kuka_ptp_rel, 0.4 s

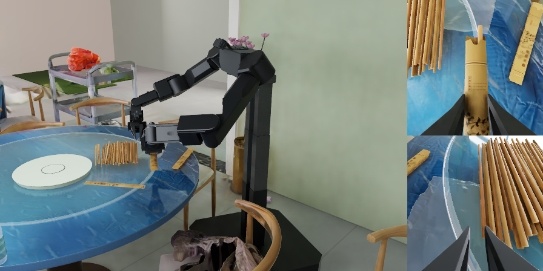R joints -44 41 51 -49 0 70 -27, 574 -269 71, 12 80 -58, 99 -15 0, 18. L joints 52 -26 -64 65 40 -65 -31, 554 56 115, -12 -63 -77, -98 18 0, 28. Torso joints 39. Base. Camera 863 1727 813, -30 -89 -34, -95 31 0

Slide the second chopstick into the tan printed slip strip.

R: PTP_REL {A1 0.00, A2 -0.86, A3 0.48, A4 0.74, A5 1.04, A6 -0.97, A7 -0.75}
R: GRIP(19.3)
L: GRIP(22.2)
